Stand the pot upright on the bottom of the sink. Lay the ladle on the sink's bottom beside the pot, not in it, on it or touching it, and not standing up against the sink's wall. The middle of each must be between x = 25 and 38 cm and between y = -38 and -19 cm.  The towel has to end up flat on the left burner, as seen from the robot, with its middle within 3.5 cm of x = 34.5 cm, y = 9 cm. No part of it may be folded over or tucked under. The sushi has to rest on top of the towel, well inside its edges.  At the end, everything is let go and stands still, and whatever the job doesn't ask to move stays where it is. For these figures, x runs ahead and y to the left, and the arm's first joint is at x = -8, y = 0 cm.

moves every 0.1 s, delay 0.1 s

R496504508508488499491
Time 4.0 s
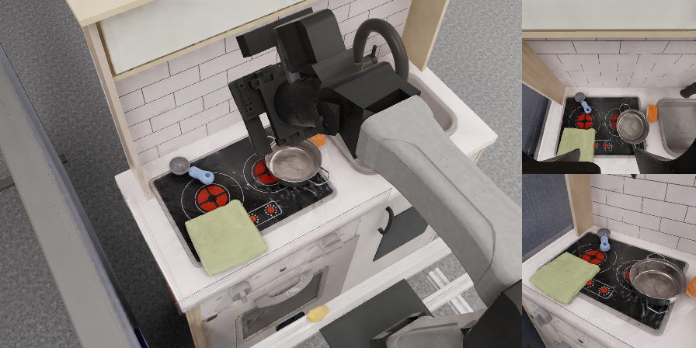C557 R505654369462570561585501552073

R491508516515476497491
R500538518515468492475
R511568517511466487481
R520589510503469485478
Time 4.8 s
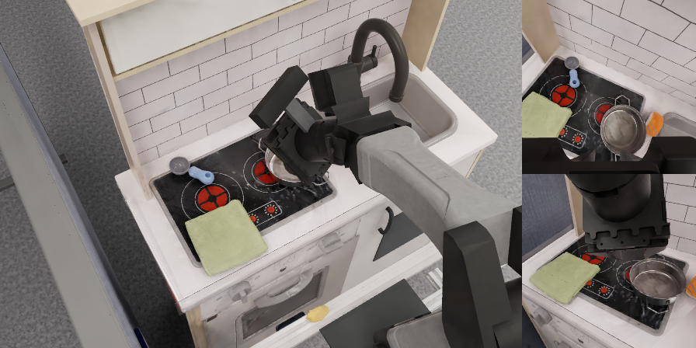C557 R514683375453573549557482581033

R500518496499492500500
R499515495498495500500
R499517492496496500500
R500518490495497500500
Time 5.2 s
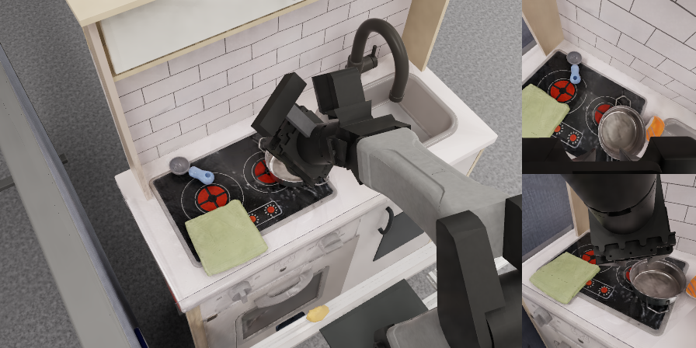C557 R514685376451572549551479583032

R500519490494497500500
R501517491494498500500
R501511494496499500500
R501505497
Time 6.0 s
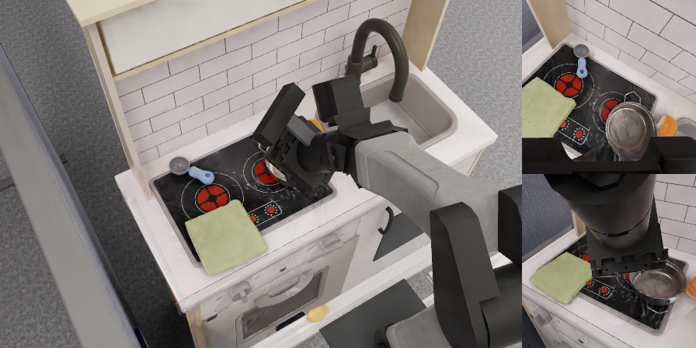C557 R514689374449574544549483586032

R487506524506503502500
R480514528505502502500
R476519527503501501500
R481520518501501500500
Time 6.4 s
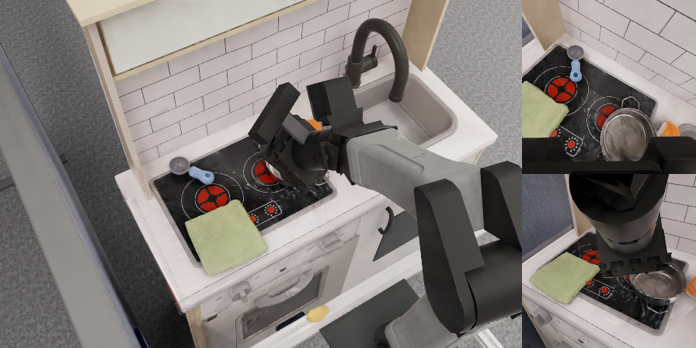C557 R511694378448573544549483586032

R488517512501502499500
R496510508502503499500
R499509504501503498500
R500507501500503498500
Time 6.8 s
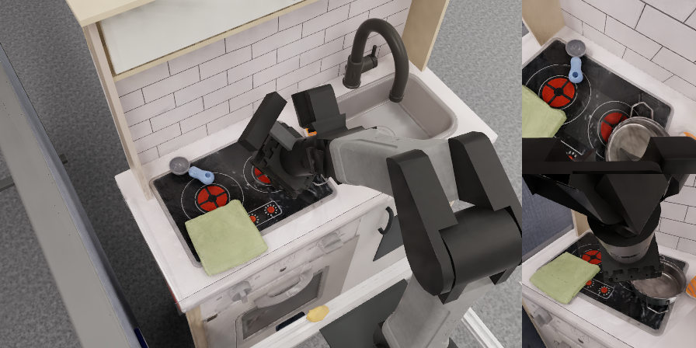C557 R508701379447574541547485587032

R501506500499503498500
R500503501500503498500
R500501501500503498500
R500501501500503498500
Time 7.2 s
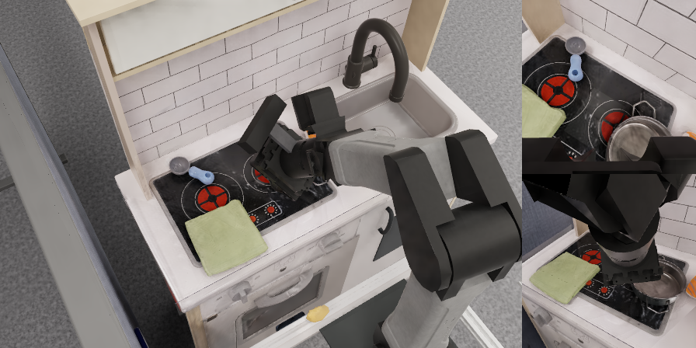C557 R508703379448575541547485587032

R500501501500503498500
R500501501500503498500
hold
hold
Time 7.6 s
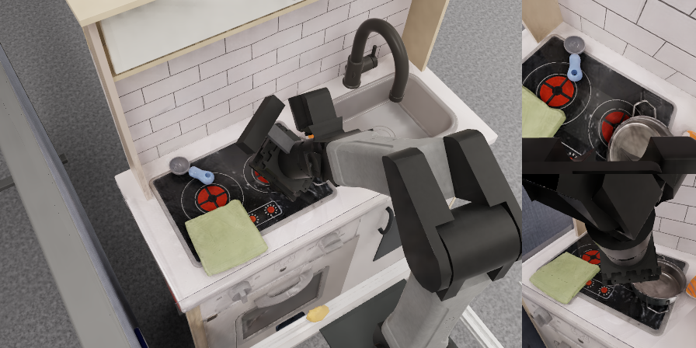C557 R508703379449576542548485586032

R500499502
R500499502
R499499501
R499499501
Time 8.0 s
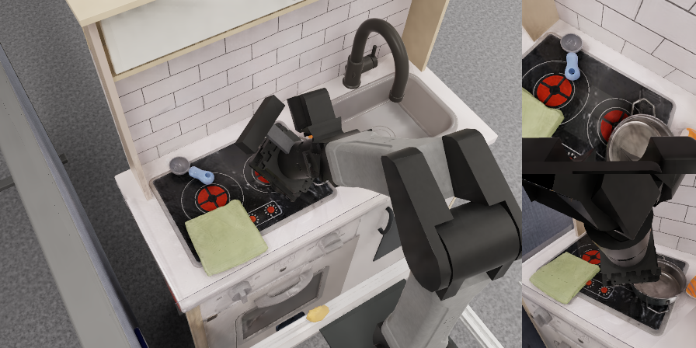C557 R508703379451576542550484585032

R499498501501499501468
R499499501501499501468
R499499501500499500483
hold
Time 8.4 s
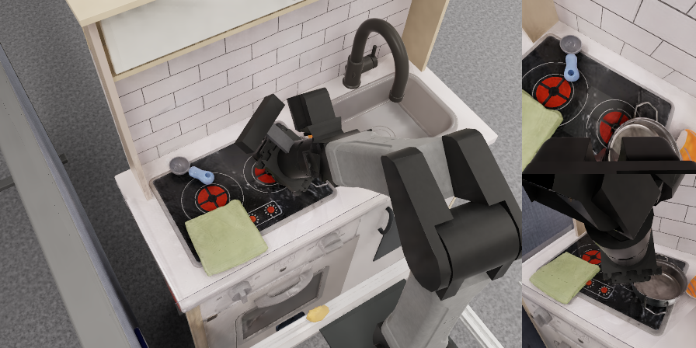C557 R508703380451576543550484585004

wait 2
R499482502502502502496
R499464505505504504496
R502449502502510506496
R505436499499515507496
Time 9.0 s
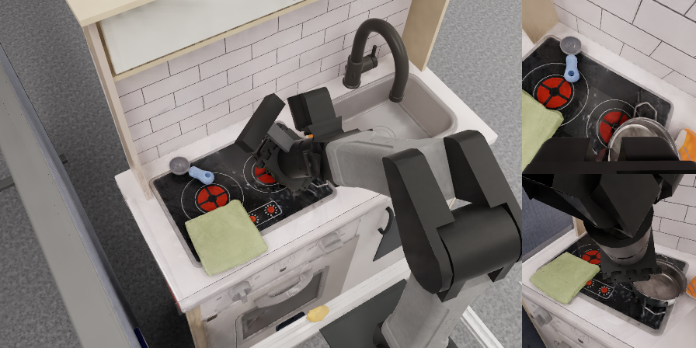C557 R508701379450575544551484585004

R521441504492525508497
R537454505484533509497
R556478511476541509497
R567495514471545509497
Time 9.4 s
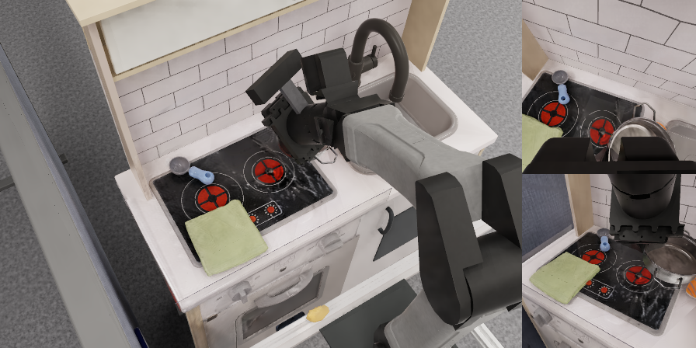C557 R512683384453572551569494572004

R563508517471542508497
R556514517472538507497
R541514507477528505497
R528510500483520504497
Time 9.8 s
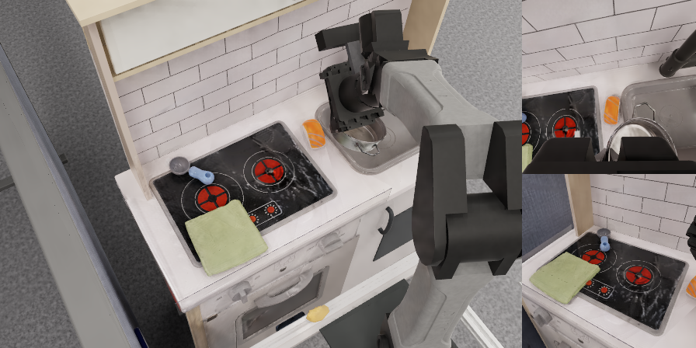C557 R532685394469582549592513537004

R515504494489512503497
R508500492493507501497
R505497495496504501497
R505495497498504500497
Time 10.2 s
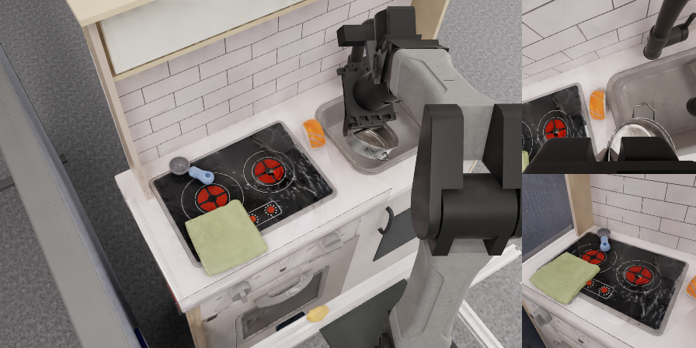C557 R536688394472586543595519525004

R505495499498503500497
R505495499499503500497
R505495499
R504498499
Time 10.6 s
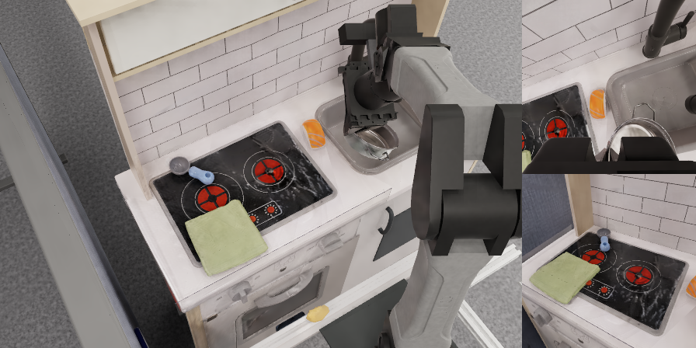C557 R536687394472586543595520523004

R502499498
R501498500
R500498501
R500498501
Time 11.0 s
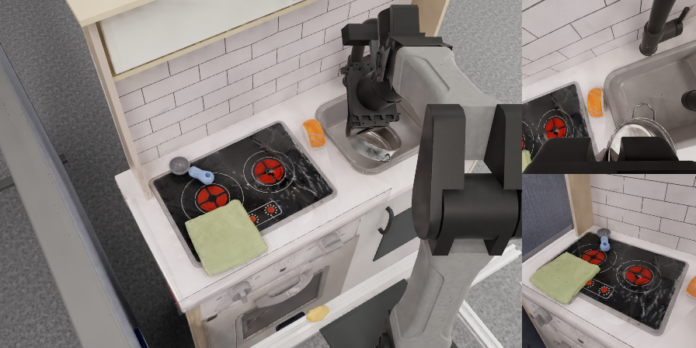C557 R537687393473587542596520521004

R500498501
R500497501
R500498501
R500498501
R500498501
R500498501
R505505519506504492497
R511512538512508485497
R512521550515509479497
R510529556516508476497
R515530554516509474497
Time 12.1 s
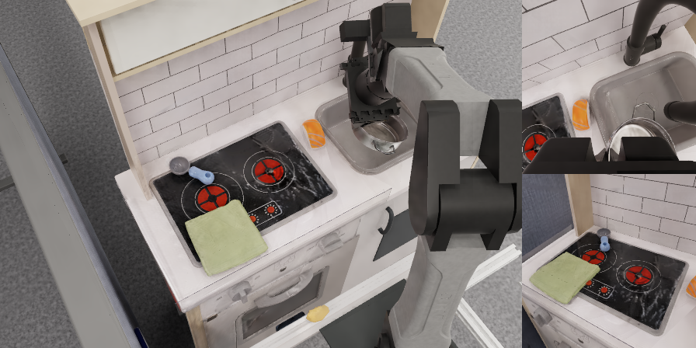C557 R540690401487586550599505516004

R523524553517510472497
R526518552519511472497
R525515550520510473497
R518524544516507478497
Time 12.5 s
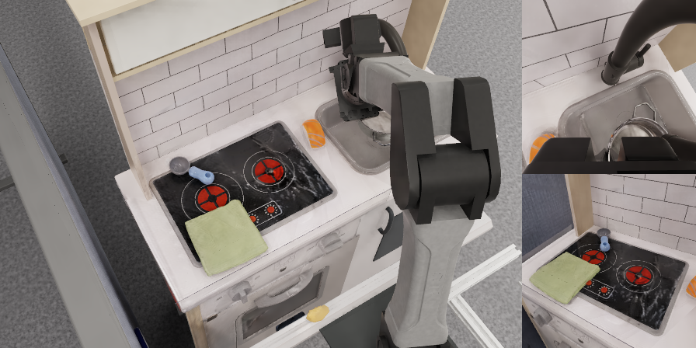C557 R546699413513579559598479506004

R513533538513504482497
R514540527507502488497
R517542519504501492497
R514532510501500494497
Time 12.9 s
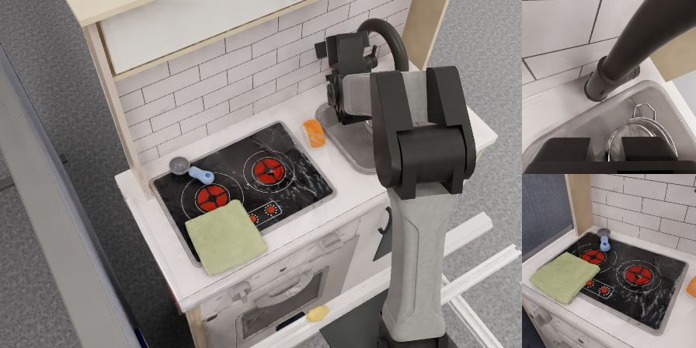C557 R550710421528571564593464499004

R513524505499500496497
R510514503499500496497
R506510504500499497497
R503508505501498497497
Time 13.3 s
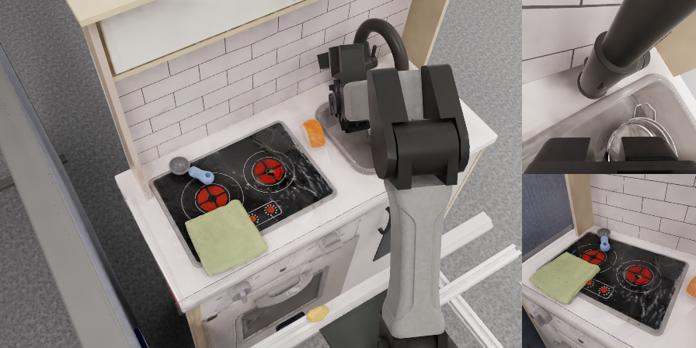C557 R553716421531572563592462499004

R501509504501498498497
R501509504
R501509503
R501509502
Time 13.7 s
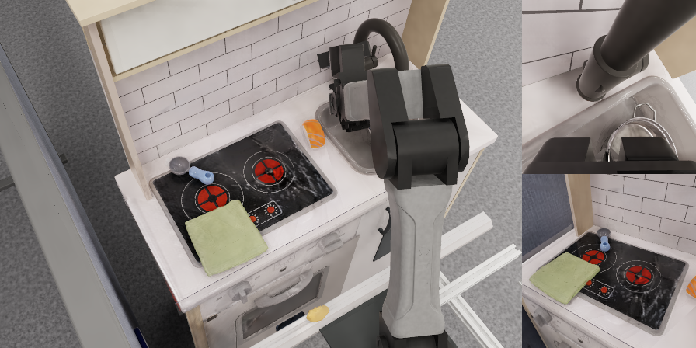C557 R553716422531571564592461499004

R501507500
R501503500
hold
R501501498
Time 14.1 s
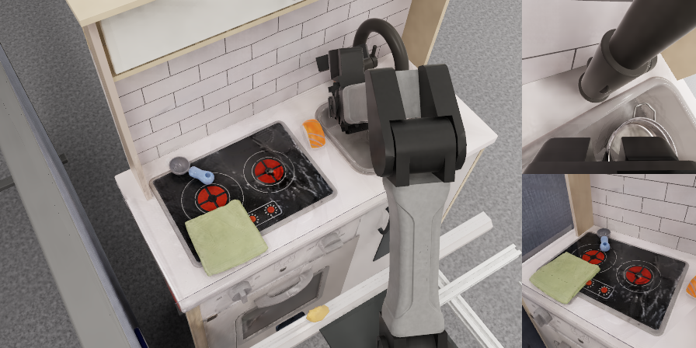C557 R553718423531570564592460500004

R500502497
R500502497
R500502497
R500502497
R500502497
R500502497
R500502497
R502506498
R504510500
R504510500
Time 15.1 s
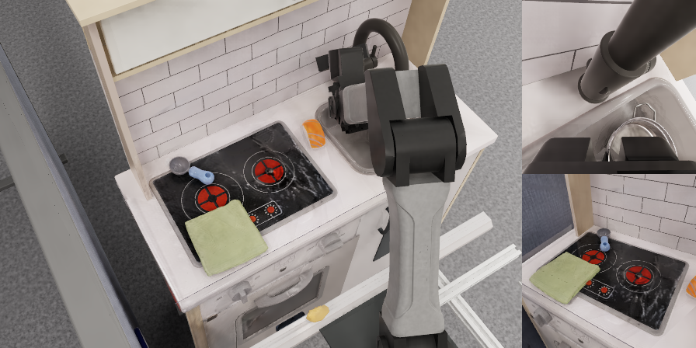C557 R554718423531570564592460500004

R503508501
R501503501500500500525
R500500503501499500525
R499500503501499500521
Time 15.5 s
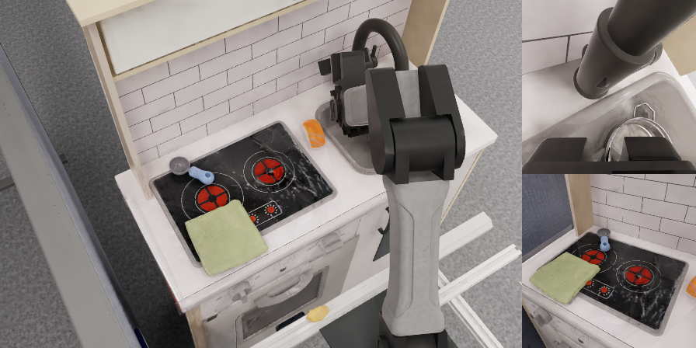C557 R555720422532571563592460499018

R499500502
hold
hold
hold
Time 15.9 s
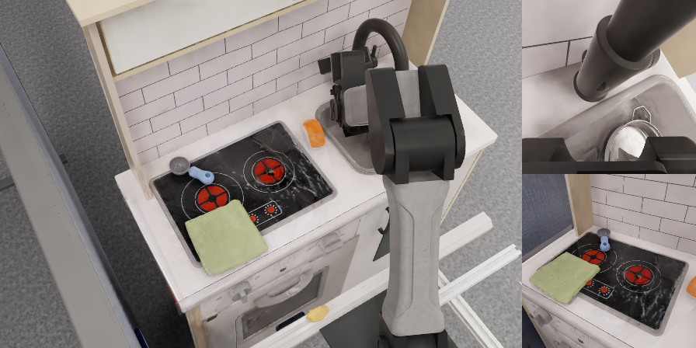C557 R555720423532570564591459499028

hold
R495486498501501501500
R491470496
R483457494501500501500
R477445493502498502500
R462440485501488506500
R452443476498479510500
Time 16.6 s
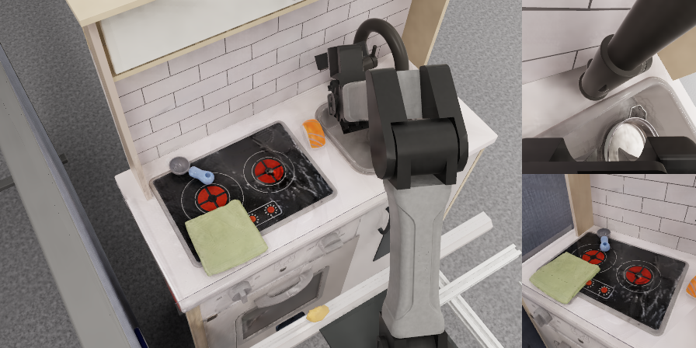C557 R552713422531570564591459501028

R448443456498469516500
R446443442499460520500
R438448437499455522500
R427452443499453523500
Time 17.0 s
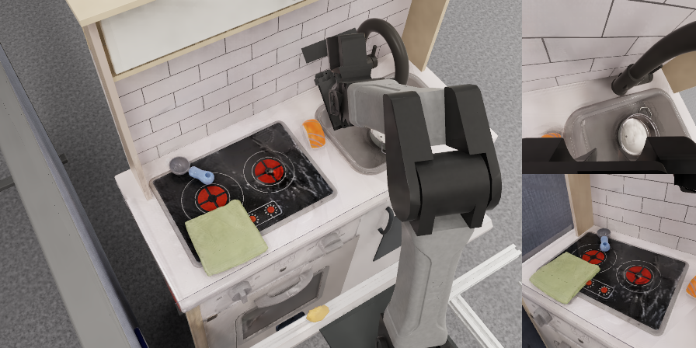C557 R540696410504571570593471524028

R414468452500451523500
R407485451499450523500
R402504446495450522505
R404509447495451521505
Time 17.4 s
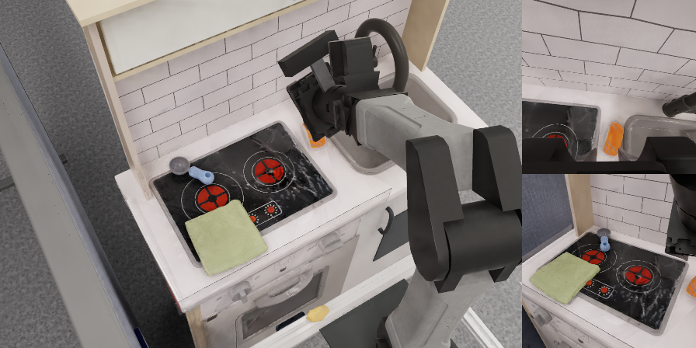C557 R519688398460567563578488562029

R413502457498457520506
R420500465499461518500
R441503469497471514500
R458505471496478510500
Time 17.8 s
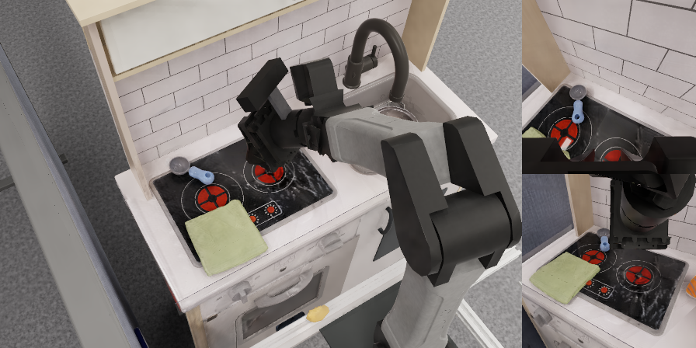C557 R495693385430561536548503588034

R475498482498487507500
R485494489500492506500
R489493493500494504500
R491494493500495504500
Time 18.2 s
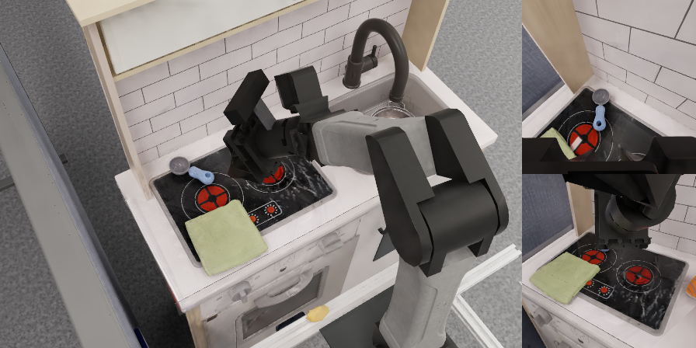C557 R489695381423558527537507592034

R492495493500496503500
R492495493500496503500
R493496494500497502500
R495497495
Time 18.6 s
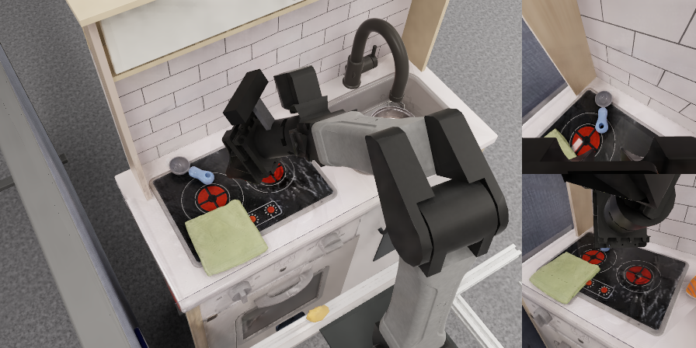C557 R487694380422557525535508593034

R498497497
R500498499
R501497500
R501497501
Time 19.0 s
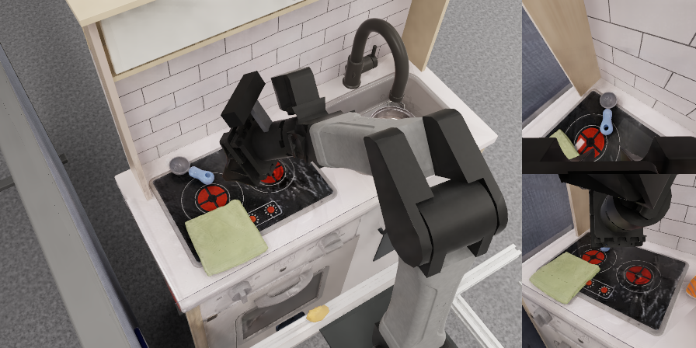C557 R486694379421556523533509594034

R500497501
R500497501
R500497501
R500497501
R500497501
R500497501
R500497501
R500498501
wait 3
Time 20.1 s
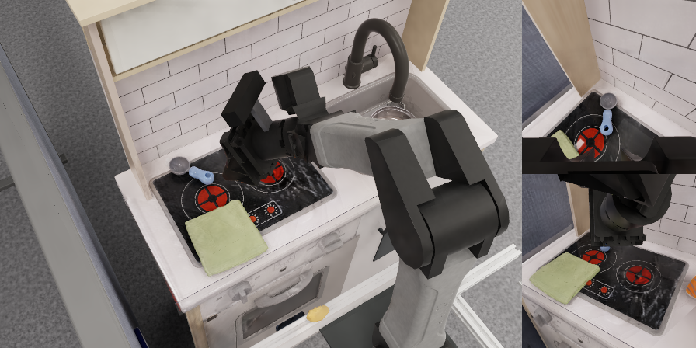C557 R486694379421556523533508594034

R490502509503504502500
R480505517507508503500
R469512519507508503500
R465521518504507502500
R476532513500506500500
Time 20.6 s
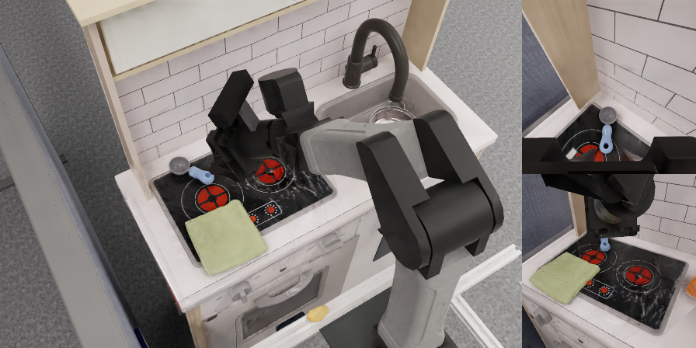C557 R479692381419551528534503594034

R487535509497507498500
R496526508497506498500
R500522505497505497500
R502520503496504497500
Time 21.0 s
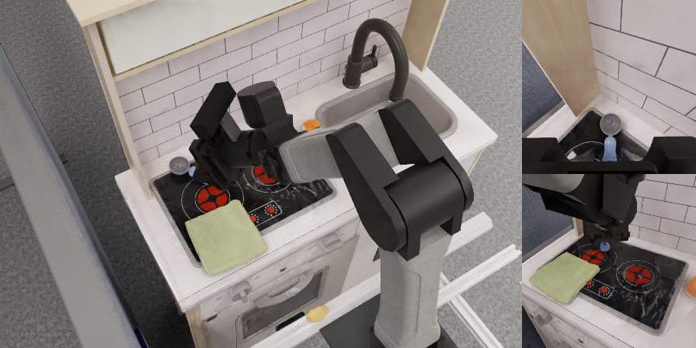C557 R473699382419551530536503593034

R503520502496504497500
R503519502496504497500
R503518501496503497500
R503519501496503497500
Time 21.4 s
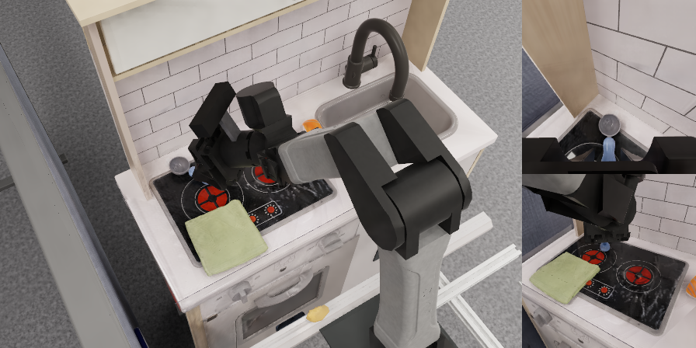C557 R473699382419551531537503593034

R503519501496503497500
R503516500496503497500
R502508501498502499500
R500502501
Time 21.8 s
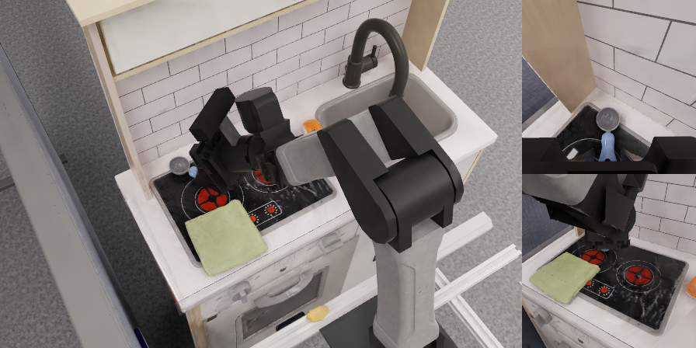C557 R474703382421554531539505592034

hold
hold
hold
hold
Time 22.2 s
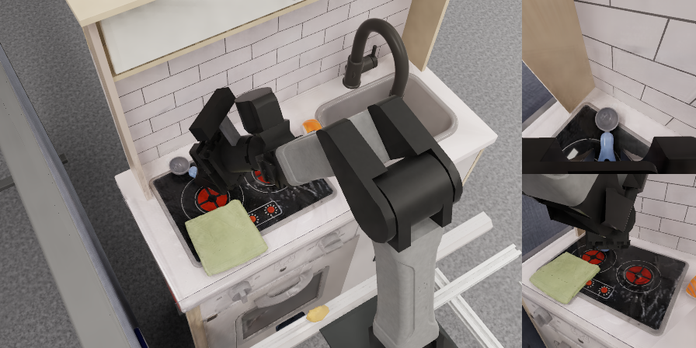C557 R474703382422554531540505591034

R500501500500500500465
R500502500500500500465
R500502499500499500479
R500502499500499500482
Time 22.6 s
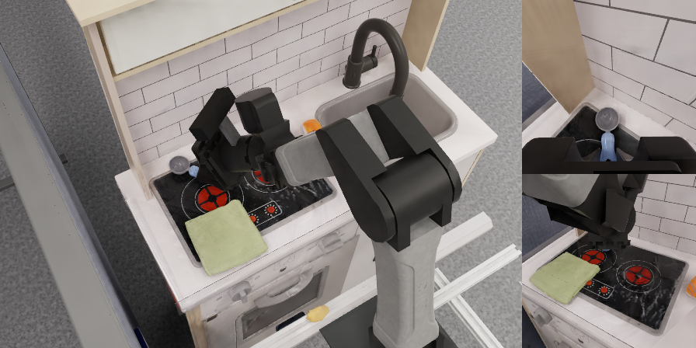C557 R474704383421553531540505591019

R500481503503500500482
R500459508506501501482
R515454508507504498490
R530450509507507495490
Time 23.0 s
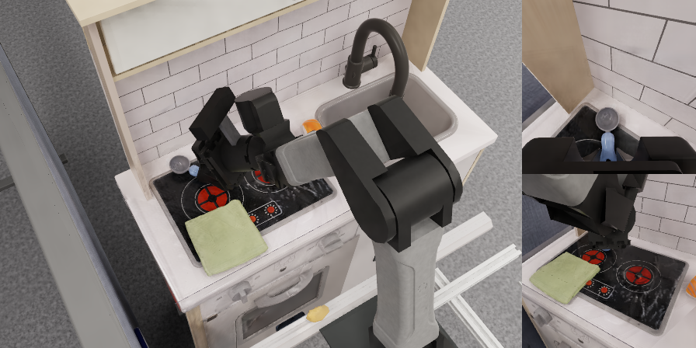C557 R474702383422554532541504591019

R555457513506513492490
R579472514504519487490
R594478520503523484490
R598480520502524482490
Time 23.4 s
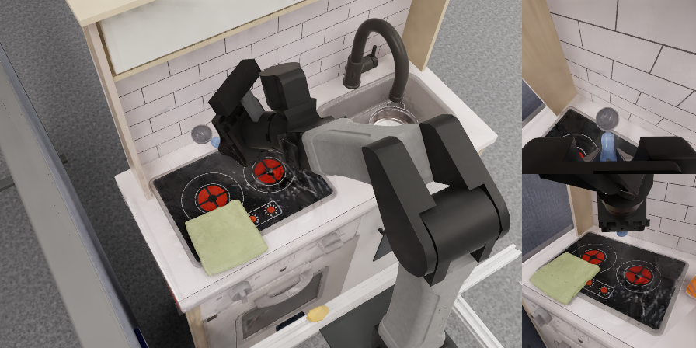C557 R488688389430553547553495585019

R596483519500523481490
R596482520499524480490
R593484525499524479490
R591487528499524479490
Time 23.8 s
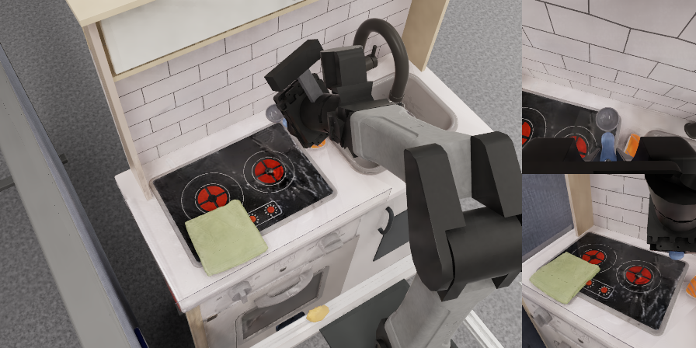C557 R517686398455563563573485567019

R578501528498521480490
R567519526496518482490
R548535507491513486490
R534538494489508489490
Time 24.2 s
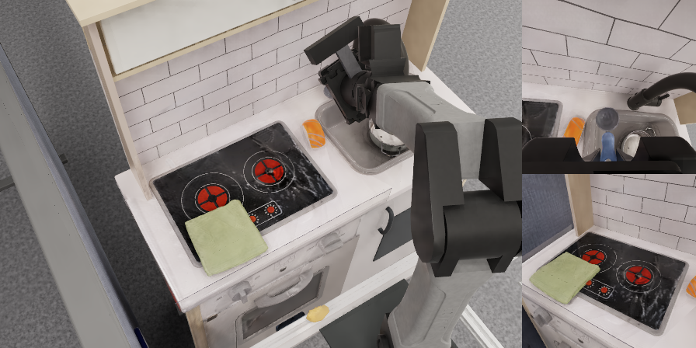C557 R539688408481568570582472549019

R521518494494504493490
R514507495496502495490
R510501495498501496490
R509501495498500497490
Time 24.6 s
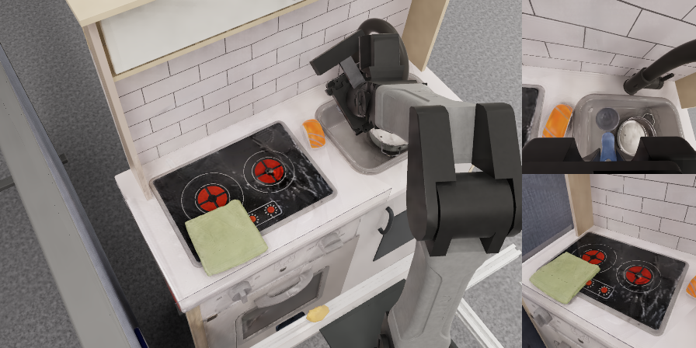C557 R544694408489573567583470546019

R508501495498500498490
R507501495498499498490
R506501495
R504501495
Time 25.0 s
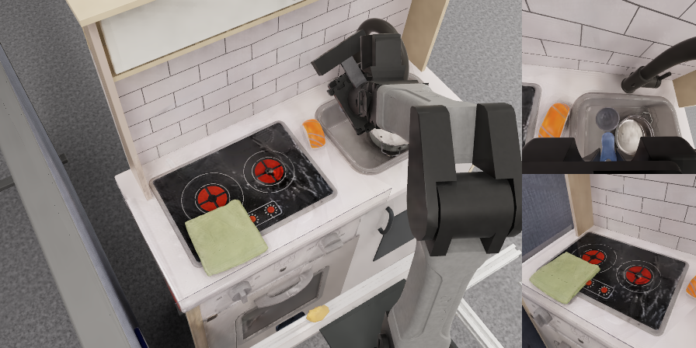C557 R545694408490573567583469546019

R502501495
R500501496
R500500498
hold
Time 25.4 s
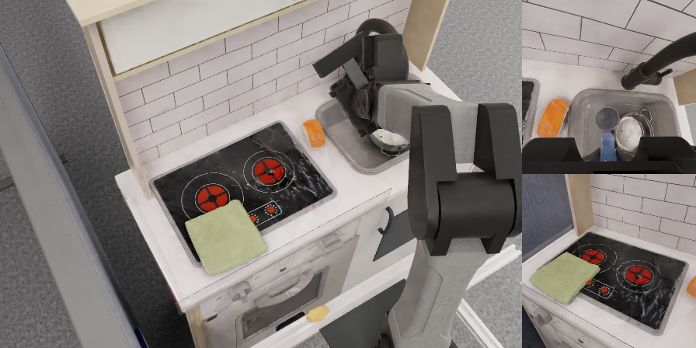C557 R546695407490575566582469547019

hold
hold
hold
R499498500
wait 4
R496507504501494507490
R491516508501488513490
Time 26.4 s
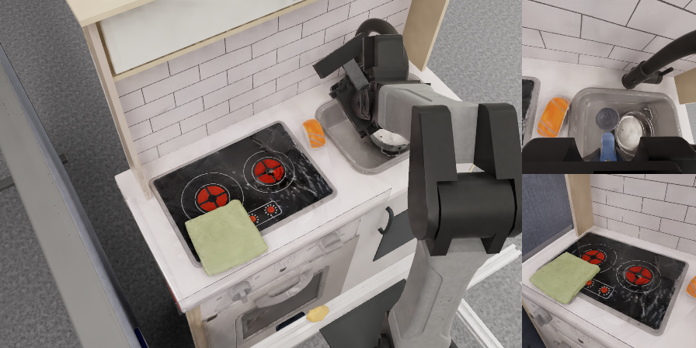C557 R546695406490575565582469548019

R498529512501488515490
R503540518500490514490
R500548512498492510490
R495548506497494507490
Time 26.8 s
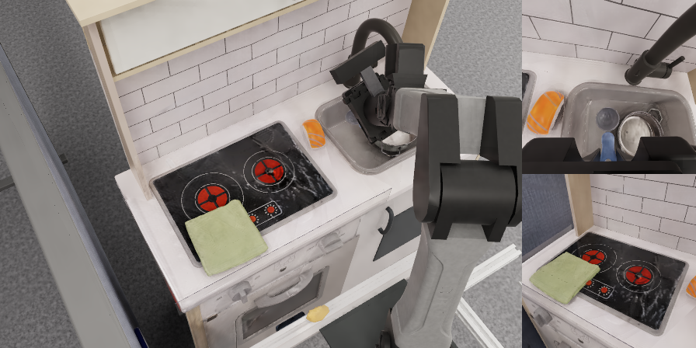C557 R550704407479576562583480552019

R491530508500494504490
R491517511502495503490
R492508512504496503490
R492504513504497502490
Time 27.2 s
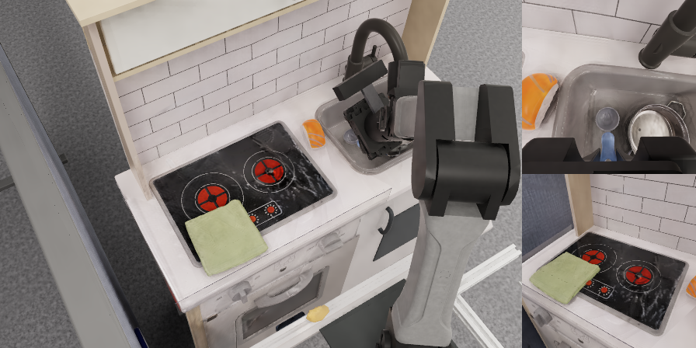C557 R550714406476579557582486555019

R493503512504497502490
R493504511503497502490
R493504511503497502490
R493504511503497502490
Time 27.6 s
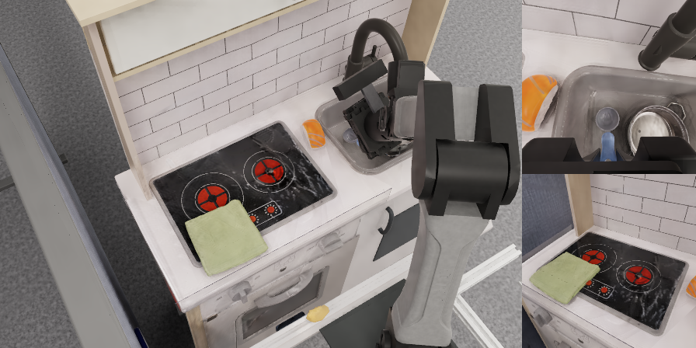C557 R550714406475578557582486555019

R494502510503497502490
R496498509503498501490
R498495509504499501490
R499494508503499500490
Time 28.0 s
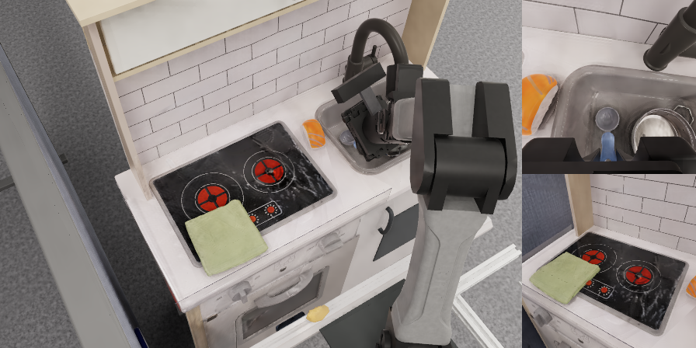C557 R549716407473577557582487556019

R500496505
hold
R500501498
R500503497
